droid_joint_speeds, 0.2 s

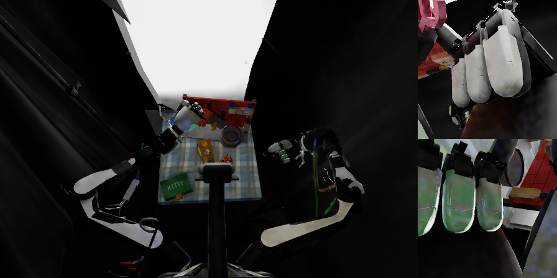R joints -34 -50 99 66 -74 -23, 377 -238 193, 19 96 20, -6 -19 98, 32, tips 49 107 69, 59 57 80, 27 85 -5, 45 78 -12, 57 81 -32. L joints 19 -57 59 18 -44 102, 545 92 290, 67 -40 -62, 19 -72 67, 22, tips 37 -97 72, 40 -52 78, 18 -76 6, 34 -76 -8, 48 -75 -21. Camera -30 3 1076, 47 2 -88, 1 -100 -1

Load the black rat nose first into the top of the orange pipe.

[0.02, -0.03, 0.22, -0.02, -0.18, -0.04, 0.60, 0.000, 0.000, 0.000, 0.000, 0.000, 0.000, 0.000, 0.000, 0.000, 0.000, 0.000, 0.000, 0.000, 0.000, 0.000, -0.05, -0.06, 0.13, 0.13, 0.05, -0.02, 1.00, 0.000, 0.000, 0.000, 0.000, 0.000, 0.000, 0.000, 0.000, 0.000, 0.000, 0.000, 0.000, 0.000, 0.000, 0.000]
